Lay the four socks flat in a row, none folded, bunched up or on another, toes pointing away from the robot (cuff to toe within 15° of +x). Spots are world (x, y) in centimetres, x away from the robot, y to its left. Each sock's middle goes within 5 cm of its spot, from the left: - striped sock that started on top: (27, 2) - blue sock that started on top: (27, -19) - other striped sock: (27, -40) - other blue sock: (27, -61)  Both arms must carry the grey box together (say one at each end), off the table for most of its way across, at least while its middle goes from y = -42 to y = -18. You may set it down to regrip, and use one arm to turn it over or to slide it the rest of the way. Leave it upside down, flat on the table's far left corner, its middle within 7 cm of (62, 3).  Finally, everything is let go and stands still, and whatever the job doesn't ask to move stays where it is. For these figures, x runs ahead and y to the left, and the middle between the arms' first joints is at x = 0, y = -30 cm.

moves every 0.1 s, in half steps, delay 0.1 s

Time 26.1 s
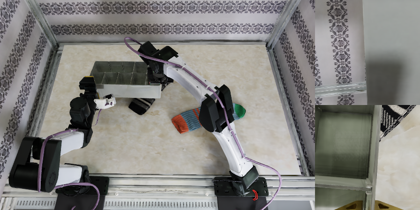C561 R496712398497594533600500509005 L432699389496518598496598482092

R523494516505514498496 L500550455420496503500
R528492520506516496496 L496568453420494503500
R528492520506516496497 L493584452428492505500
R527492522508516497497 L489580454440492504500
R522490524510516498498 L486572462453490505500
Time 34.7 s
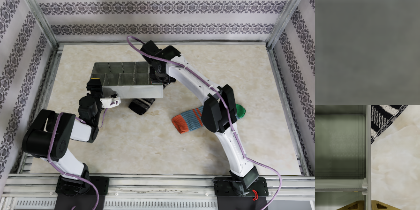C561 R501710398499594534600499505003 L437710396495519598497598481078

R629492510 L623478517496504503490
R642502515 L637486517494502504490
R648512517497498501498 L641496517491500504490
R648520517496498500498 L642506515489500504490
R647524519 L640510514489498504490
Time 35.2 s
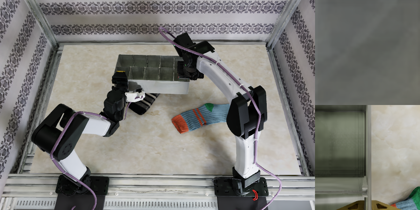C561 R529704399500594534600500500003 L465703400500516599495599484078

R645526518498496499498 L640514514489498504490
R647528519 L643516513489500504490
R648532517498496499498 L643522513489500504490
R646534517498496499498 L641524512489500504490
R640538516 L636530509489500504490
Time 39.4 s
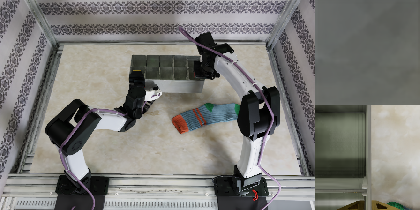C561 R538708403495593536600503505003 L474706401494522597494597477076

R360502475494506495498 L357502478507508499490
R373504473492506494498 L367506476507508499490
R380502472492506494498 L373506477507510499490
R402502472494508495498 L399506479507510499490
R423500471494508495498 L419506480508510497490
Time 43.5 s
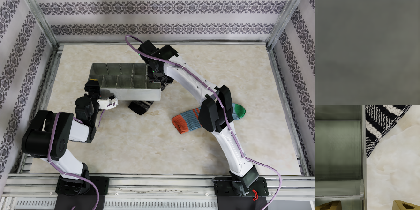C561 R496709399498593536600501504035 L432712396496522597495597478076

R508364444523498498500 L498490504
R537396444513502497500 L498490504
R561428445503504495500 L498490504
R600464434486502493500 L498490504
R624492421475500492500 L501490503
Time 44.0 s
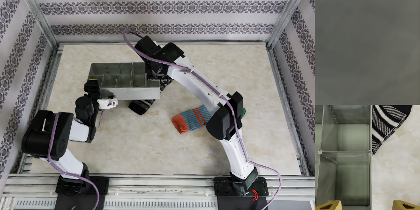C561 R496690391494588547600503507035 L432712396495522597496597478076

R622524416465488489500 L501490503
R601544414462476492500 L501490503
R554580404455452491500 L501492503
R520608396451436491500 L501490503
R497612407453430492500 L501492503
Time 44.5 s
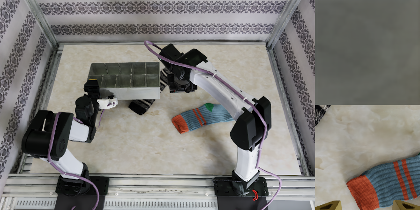C561 R517698375500596527599496515035 L432712396494522597496597478076

R488604416457430497500 L501492503
R484580429466438501500 L503490508503500490490
R486574435469446500500 L504490511503498481490
R486556446475458501500 L508488524503492454490
R487544454478466500500 L511490532499488430490
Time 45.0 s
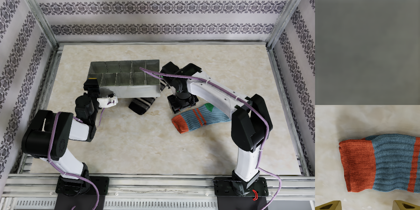C561 R519715363499600506588498547035 L432710397494521598500598479076

R494534463480478499500 L517494542497486407490
R496528467483484498500 L518508545493484394490
R500526469484488496500 L518522545487482386490
R500524469486490497500 L518536545483482382490
R500524469484492496500 L516540544481480381490
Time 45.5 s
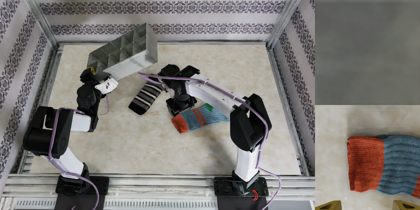C561 R517717361498600503584500555035 L434702406497517599553584488076

R502524470484492496500 L515540546481478381490
R502520474487494498500 L514540547481478381490
R504512479490496497500 L516540548480476383490
R504504487495498497500 L516542548480476383490
R504498493 L516546548479476385490
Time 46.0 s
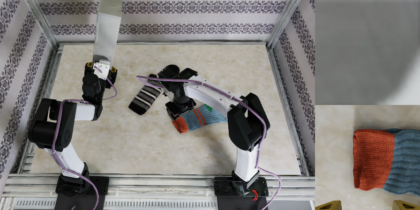C561 R517720358498600498582503557035 L437700417499521598596527495076

R504498496 L518550549476474386490
R504498496 L518554549475474389490
R504498496 L520558550472472390490
R504498497 L520562550469472391490
L520568550468472395490
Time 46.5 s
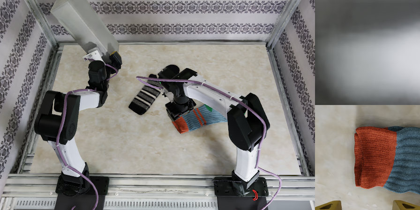C561 R517720358498600497582503558035 L441699428503524597589454509076

L521572548465472395490
L519580547462472401490
L519584547460472404490
R498498504 L516596544457474421490
R498498504 L512604539453476432490
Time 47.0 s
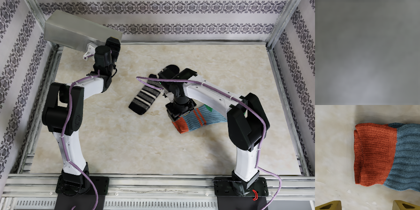C561 R518720357499600497582503558035 L445700440505531595536411527076

R498498504 L507620526452484452490
R498498504 L503630513454488466490
R498498504 L499628497459494484490
R498498504 L496618489464498496490
R498498504 L493592487471500504490
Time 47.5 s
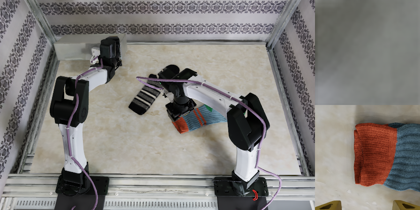C561 R518720357499600497582503558035 L449710446508543590501410543076

R498498504 L492570489478502509490
L493560492483504512490
L492558494484504514490
L492558494484504514518
L490556493484504514518
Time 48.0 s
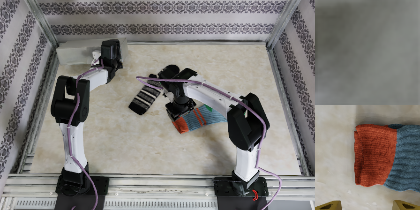C561 R517720357499600497582503558035 L449713445508546589498411546078

L491556491484504514513
L490558488484502510500
L491558487483500507500
L491544487485498504500
L493526487492500507500
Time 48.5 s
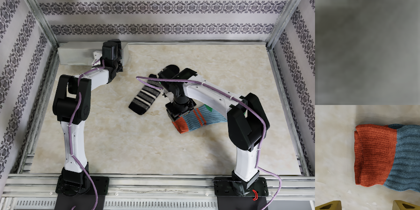C561 R517720357499600497582503558035 L449718445508549587504413549092

L496512489496504512500
L504512491503512526500
L511518487505518538500
L519522485508524551500
L525518486513530560500
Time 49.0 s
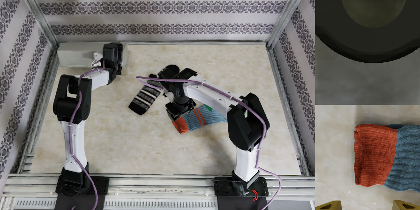C561 R517720357499600497582503558035 L448722444507553585518416551092

L533512487516532562500
L538512486516534562500
L539530470507532553500
L537550456495528547500
L530564435477522538500
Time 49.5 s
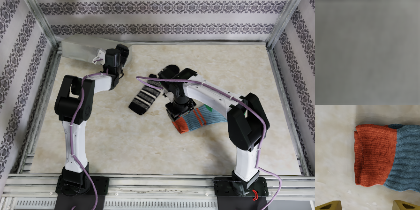C561 R517720357499600497582503558035 L450721443505545589550422537094

L526576417462520532500
L520574396447516525500
L513570379436514522500
L504560370435510519500
L501558362435508514500
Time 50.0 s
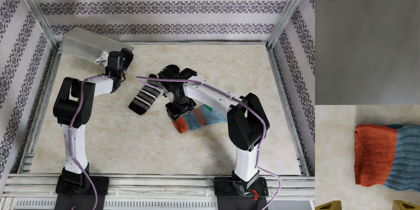C561 R517720357499600497582503558035 L453721437506552585559429539094

L503558372442508514500
L504556384449508513500
L505560404456508512500
L505564418462508510500
L504564428464508509500
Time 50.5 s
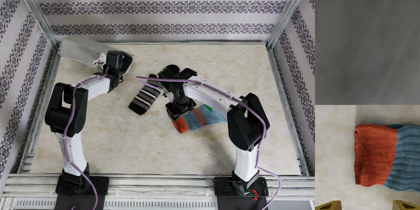C561 R517720357499600497582503558035 L452718427505563578560436548094

L505564431466508510500
L505564431466508510500
L505564431466508510500
L503564435466508510500
L502564443469506509500
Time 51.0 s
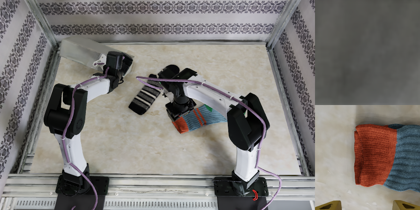C561 R517720357499600497582503558035 L453718425506564577561437548094

L495562451471504510500
L490558457473502509500
L486556462473500509500
L484554465473500509500
L486554466475500510500
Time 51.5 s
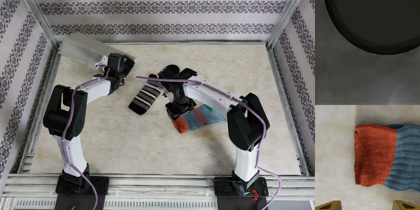C561 R517720357499600497582503558035 L455719423508566575562438548094

L483552467475498510500
L482552469478498509500
L481552471478498509500
L481550471478498509500
L480550472478498509500
L480550472478498509500
L480550472478498509500
L480550472478498509500
L481550471478498509500
L480550472478498509500
L480550472478498509500
L480550472478498509500
L500500500500500500500
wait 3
L496496503500496496470
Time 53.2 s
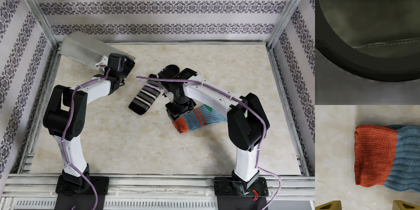C561 R517720357499600497582503558035 L456719422509566574563438548094

L496490504500492491470
L491476513504482479471
L485460522507474468490
L480456541509468460490
L477450560511464456490
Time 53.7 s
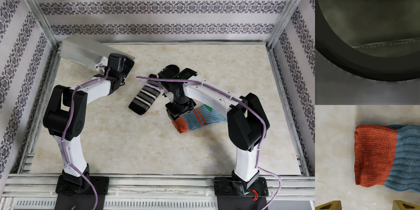C561 R517720357499600497582503558035 L456719422509566574556435551092

L472450584515464456490
L471458599517464457477
L472464607520464456479
L478468607520468459481
L480468604520468459484
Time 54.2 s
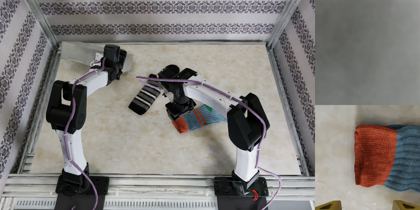C561 R517720357499600497582503558035 L451717433508564576533426559080

L473468605523466458485
L468466591523470462487
L470464579521472466488
L473464558520476470488
L475462550520480474490
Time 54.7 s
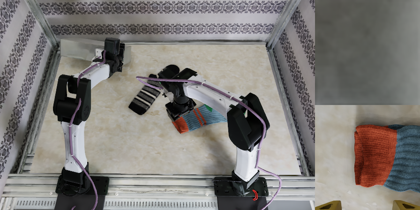C561 R517720357499600497582503558035 L450718443507562578519422560077

L477462542519480476490
L477462542519480476490
L477464542519482476490
L477462542519480476490
L480464539519482476490
L488466530515484478490
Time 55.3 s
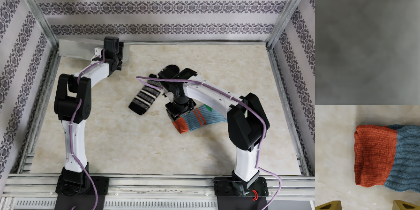C561 R517720357499600497582503558035 L449718445506561579516421560077

L496466522514488480490
L505466518513492482490
L509468513512494486490
L511474510510496489490
L510480507508498493490
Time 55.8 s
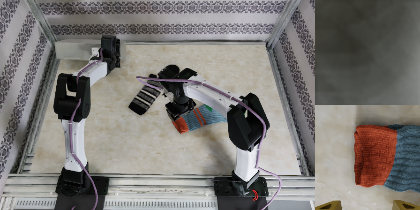C561 R517720357499600497582503558035 L446717448505557582507418557076

L510486503
L509488500
L507492499
L507492499
L507494499
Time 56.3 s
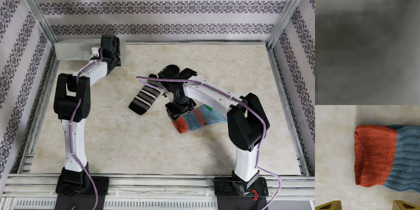C561 R517720357499600497582503558035 L446715449505556583503417555076

L505494498
L503494499
L503494499
L501494498
L501494498
L500494500
L501494498
L501494498
L501494498
L501494498
L501496498
L500494500
L500494500
L500494500
L500508500499502502490
L502520501
L502528501501504503490
L501534503
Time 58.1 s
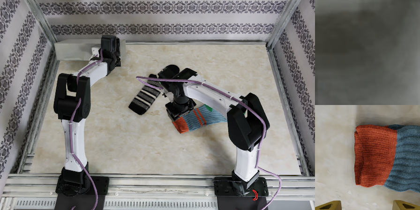C561 R517720357499600497582503558036 L447716449505555583504417555076

L501530503
L500524504
L502522505
L503522504
L503522504498500499517
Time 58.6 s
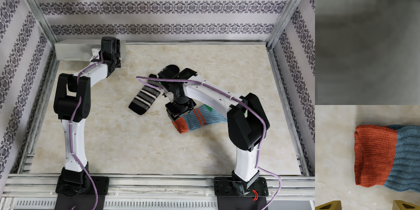C561 R517720357499600497582503558036 L447717449506554584506416554076

L500522504498500499517
L500520504497500501512
L499516506
L496508507
L496498507
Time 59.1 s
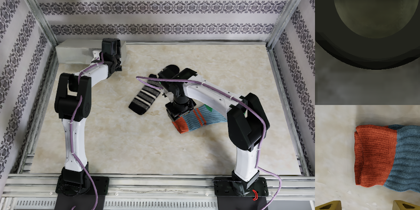C561 R517720357499600497582503558036 L447721448507557582504418556092

L496484507512500504500
L498476508519500503500
L497464505536500504500
L497452501548502506500
L504440497560504519500
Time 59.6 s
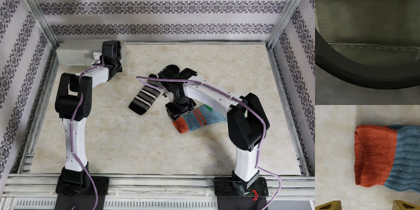C561 R517720357499600497582503558036 L447723448508552585504415552092

L511416501571508528500
L517406506568512543500
L522412509562512555500
L523432507548512566500
L521458502534510571500
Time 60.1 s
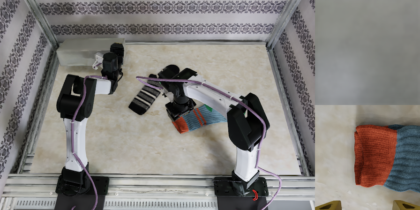C561 R517720357499600497582503558036 L450719447509528596524406525092

L520482496523508576500
L519492494517508578500
L517500493514506576500
L517506493512506575500
L513502493509504563500
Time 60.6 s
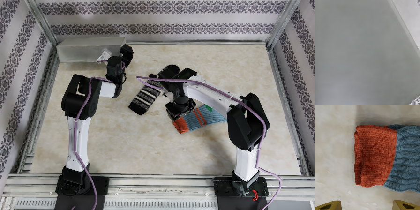C561 R517720357499600497582503558036 L454718447508522597562422512092

L510500494509502549500
L504492496508500533500
L499490497508498520500
L499488497507498513500
L499488497506498510500
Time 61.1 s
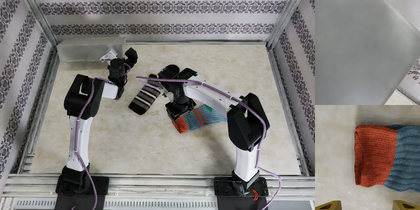C561 R517720357499600497582503558036 L455720447507522597578437508092

L499490497505498507500
L499490497505498507500
L499492497504498504500
L499494497
L499496497
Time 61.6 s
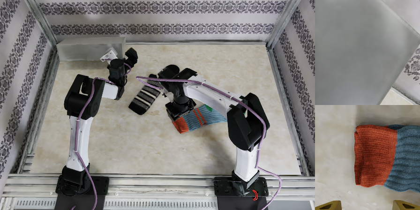C561 R517720357499600497582503558036 L455719446506520598580440507092

hold
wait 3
L501504498494500499500
L501510494489500499500
L500528487471500499500
L500544478455498500500
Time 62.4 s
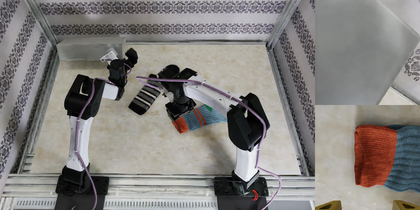C561 R517720357499600497582503558036 L455719446506521598580441508092

L499556470442498500500
L497546470439498497500
L496520462440498495500
L498504454440498495500
L499496435442496491500
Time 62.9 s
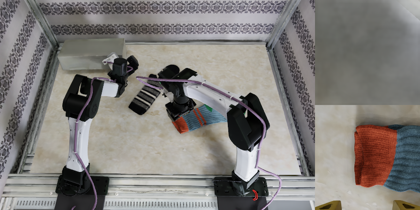C561 R517720357499600497582503558036 L454732440503551586582450527092

L498488423445496489500
L498472419455490482500
L499462417463486480500
L500462428471484477500
L499470435476484477500
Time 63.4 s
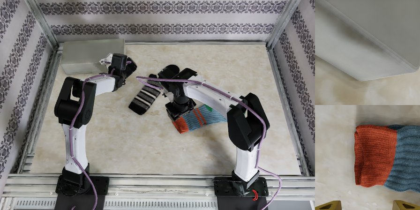C561 R517720357499600497582503558036 L454729430502569572578454542092

L495490446479488483500
L495504455479492488500
L498506463483496489500
L499500470487498491500
L500498473488498492500
